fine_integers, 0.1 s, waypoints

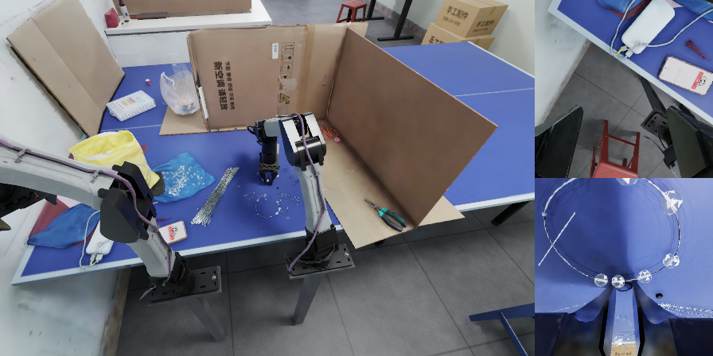R 363 -111 13, 0 0 -100, -25 -97 0, 17. L 97 476 330, 45 31 -84, 57 -82 1, 87. Camera -306 14 793, 66 -12 -75, -18 -98 0
36299,-11149,1267,31166,-3902,-39,1715,9726,47583,33009,-27326,-8570,-8142,8700

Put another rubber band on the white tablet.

36892,-10978,5612,31536,-3973,1582,1218,9759,47483,32998,-27379,-8524,-8060,8700
